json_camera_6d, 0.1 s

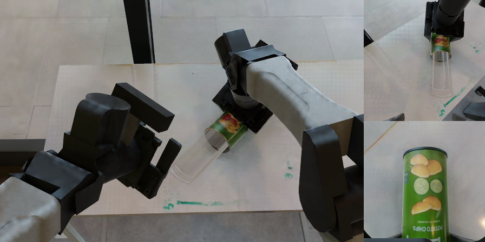R 125 -2 846, 23 19 96, 74 61 -29, 65. L -62 75 665, 45 -13 89, 79 53 -32, 74. Camera 763, 0 -52 -85
{"right": {"position": [0.125, -0.002, 0.846], "rotation": [0.635, -0.772, 0.002, 0.738, 0.607, -0.294], "gripper": 0.065}, "left": {"position": [-0.062, 0.075, 0.665], "rotation": [0.428, -0.839, -0.336, 0.786, 0.529, -0.319], "gripper": 0.074}}

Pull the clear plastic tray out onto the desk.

{"right": {"position": [0.126, -0.021, 0.829], "rotation": [0.654, -0.755, -0.035, 0.724, 0.639, -0.259], "gripper": 0.054}, "left": {"position": [-0.048, 0.098, 0.681], "rotation": [0.491, -0.813, -0.313, 0.728, 0.580, -0.366], "gripper": 0.074}}
